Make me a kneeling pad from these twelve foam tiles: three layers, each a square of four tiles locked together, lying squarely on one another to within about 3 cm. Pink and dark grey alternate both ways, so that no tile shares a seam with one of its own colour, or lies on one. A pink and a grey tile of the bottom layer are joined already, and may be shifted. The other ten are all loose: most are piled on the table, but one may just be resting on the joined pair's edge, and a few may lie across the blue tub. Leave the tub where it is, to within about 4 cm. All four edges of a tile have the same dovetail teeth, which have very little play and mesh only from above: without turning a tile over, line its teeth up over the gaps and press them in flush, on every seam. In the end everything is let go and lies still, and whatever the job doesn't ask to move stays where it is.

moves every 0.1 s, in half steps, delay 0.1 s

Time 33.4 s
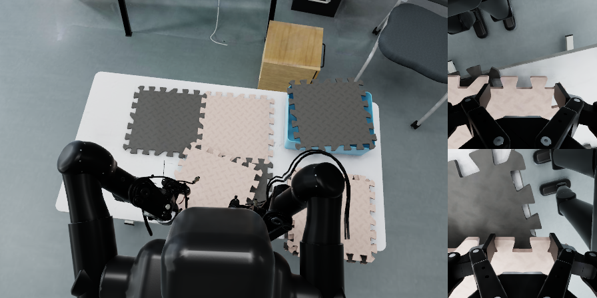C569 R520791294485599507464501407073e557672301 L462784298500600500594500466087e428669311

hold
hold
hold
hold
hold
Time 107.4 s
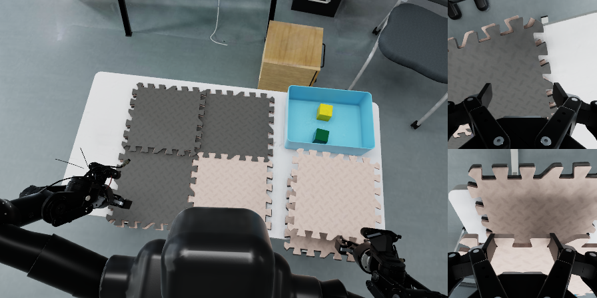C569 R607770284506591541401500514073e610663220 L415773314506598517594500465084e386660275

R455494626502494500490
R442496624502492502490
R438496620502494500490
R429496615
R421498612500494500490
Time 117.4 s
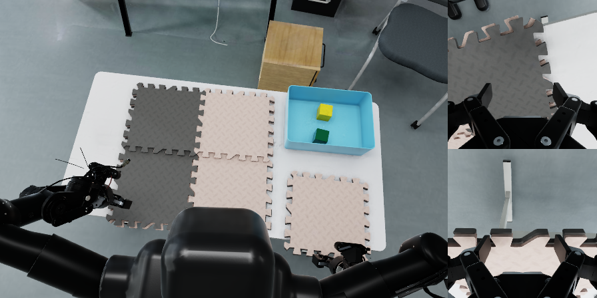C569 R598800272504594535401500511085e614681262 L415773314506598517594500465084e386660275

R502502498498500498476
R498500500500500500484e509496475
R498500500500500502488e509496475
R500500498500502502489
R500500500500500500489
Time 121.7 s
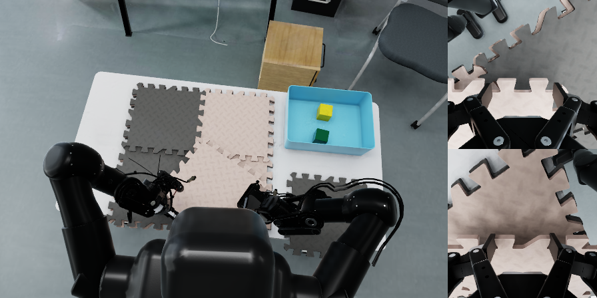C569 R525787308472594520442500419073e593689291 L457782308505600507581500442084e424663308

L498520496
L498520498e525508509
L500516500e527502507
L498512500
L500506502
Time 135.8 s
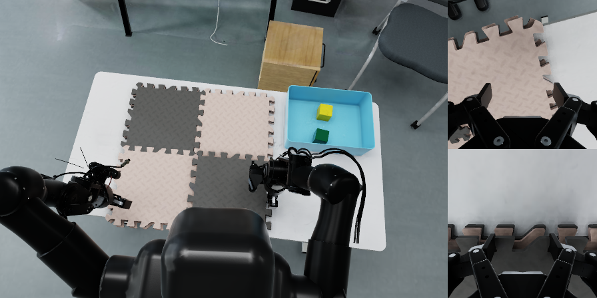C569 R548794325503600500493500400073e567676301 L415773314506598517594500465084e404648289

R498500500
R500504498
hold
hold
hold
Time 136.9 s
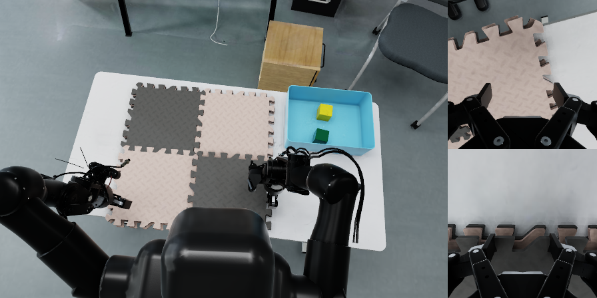C569 R548794325504600500493500400073e566676301 L415773314506598517594500465084e404648289

R502506504
R506504499
R506504497
R505506495
R503506494e512510499
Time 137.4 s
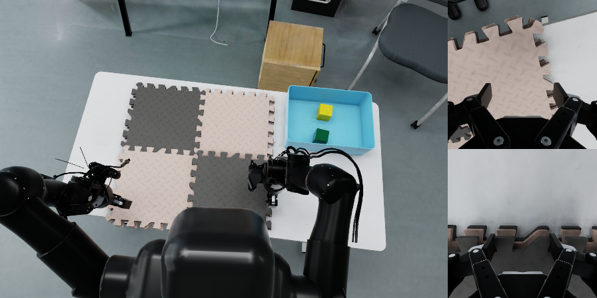C569 R548795326503600500493500400073e566677301 L415773314506598517594500465084e404648289

R501506492e512510499
R493506495
R492506499
R494504503
R497504504
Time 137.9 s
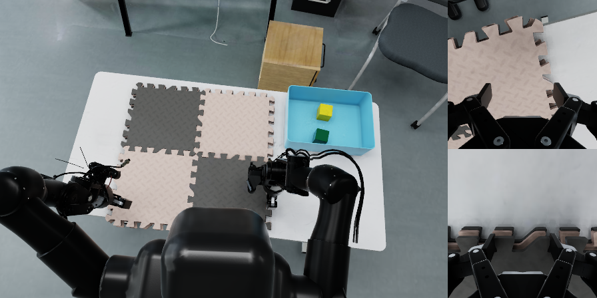C569 R548797325504600500493500400073e567679301 L415773314506598517594500465084e404648289

R500508502
R502512500
R502510500
R502504502
R502500502500500498514
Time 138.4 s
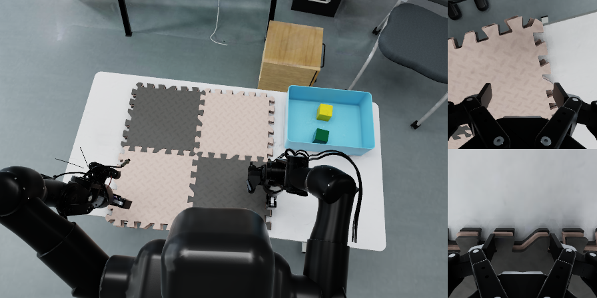C569 R548799325503600500493500400073e567681302 L415773314506598517594500465084e404648289

R502500500500500498513
R500500500500500500509e512506499
Re512506499
hold
hold
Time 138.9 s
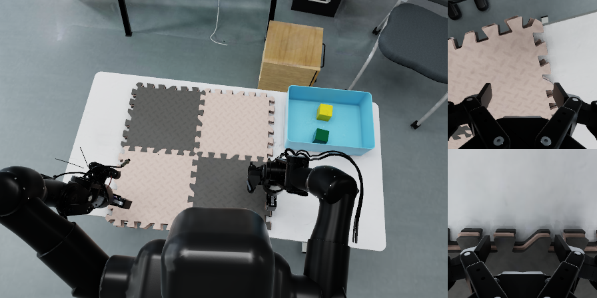C569 R548799325504600500493500400085e568681302 L415773314506598517594500465084e404648289

hold
hold
hold
hold
hold
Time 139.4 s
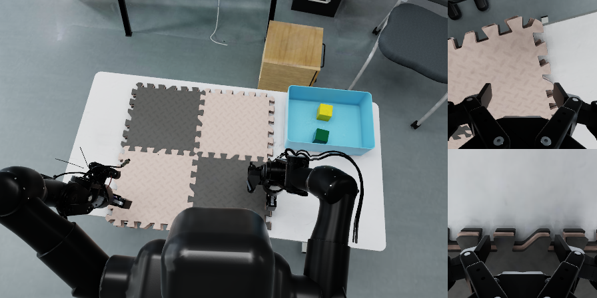C569 R548799325504600500493500400085e568681301 L415773314506598517594500465084e404648289

hold
R502484498
R504468498502504500500
R515462492504516502500
R526464485504526503500
R542466477505536505500
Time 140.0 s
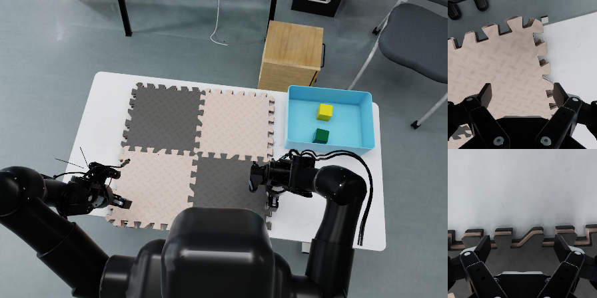C569 R550793323503600501485501401085e573676299 L415773314506598517594500465084e404648289

R547468472505542505500
R553470468505544505500
R551468468507546507500
R553468468507548507500
R553468468505546507500
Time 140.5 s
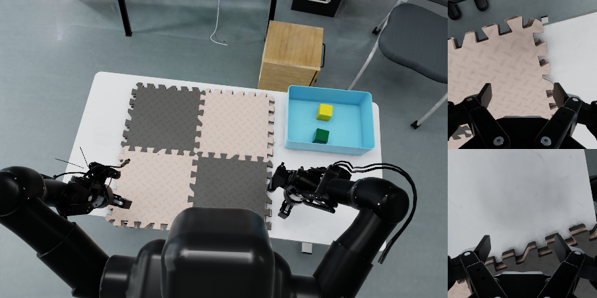C569 R562785315499600505448504415085e590670289 L415773314506598517594500465084e404648289

R553468468505546505500
R554470467507548505500
R554470467507548507500
R553470468507548507500
R549470470507544505500
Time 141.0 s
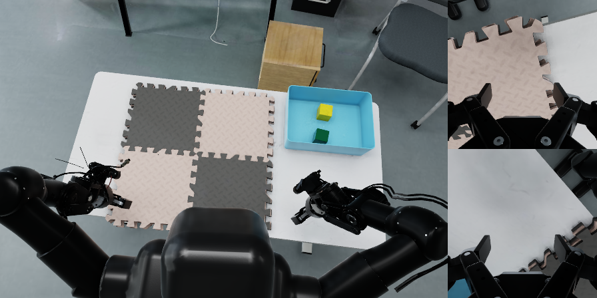C569 R576778306497599511417503444085e605665272 L415773314506598517594500465084e404648289

R545472472505542505500
R541476475505538505500
R536480480505532505500
R528486483504526503500
R525492487504522502500
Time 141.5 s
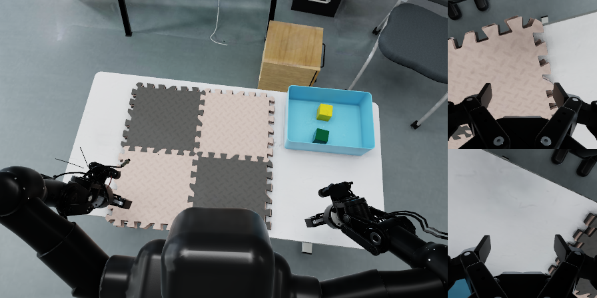C569 R587772300497599516403501475085e614665253 L415773314506598517594500465084e404648289

R513504490502514502500
R505514495500506502500
R502512496
R504504500
hold
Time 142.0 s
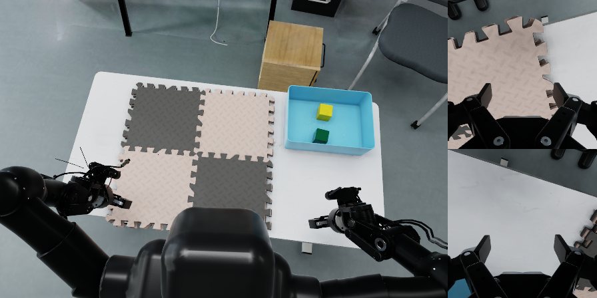C569 R589773298497598517401500483085e615666248 L415773314506598517594500465084e404648289

hold
hold
hold
hold
hold
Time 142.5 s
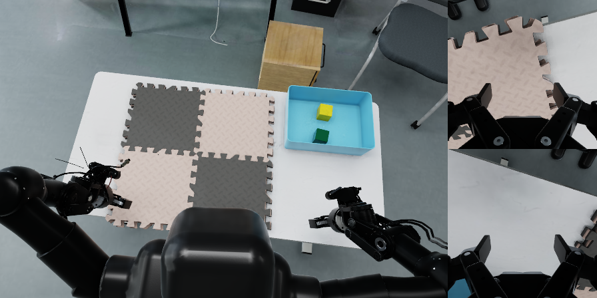C569 R589773298497598517401500483085e615666248 L415773314506598517594500465084e404648289

hold
hold
hold
hold
hold
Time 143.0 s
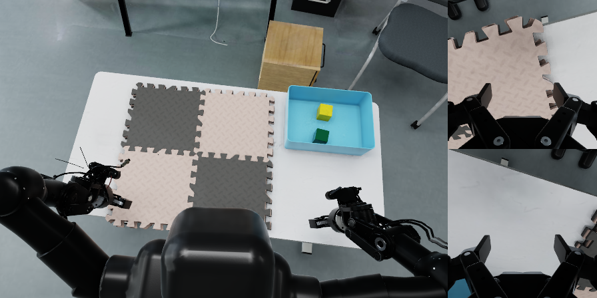C569 R590773298497598517401500483085e615666249 L415773314506598517594500465084e404648289

hold
hold
hold
hold
hold
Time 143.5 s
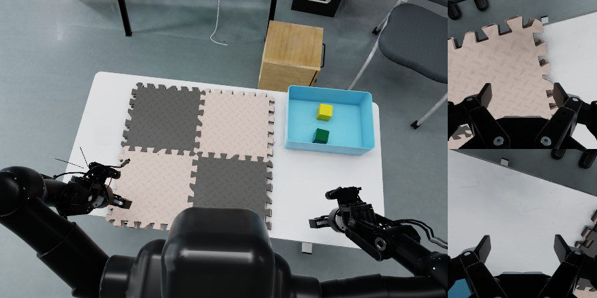C569 R590773298497598517401500483085e615666249 L415773314506598517594500465084e404648289

done
